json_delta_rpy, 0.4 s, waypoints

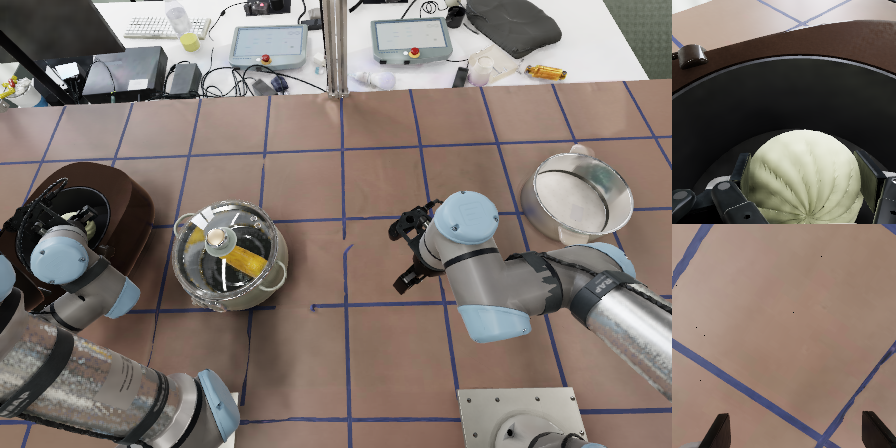R 358 -167 109, 0 0 -100, 58 -81 -1, 88. L 509 684 113, 52 61 -60, 76 -65 0, 72. Camera 182 -2 803, 40 3 -91, -2 -100 -4

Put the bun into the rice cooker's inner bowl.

{"right": {"position": {"x": -0.1, "y": 0.0, "z": 0.0}}, "left": {"position": {"x": 2.3, "y": 14.6, "z": -29.0}, "rotation": {"roll": -2.5, "pitch": 2.2, "yaw": -1.5}, "grip": 0.36}}
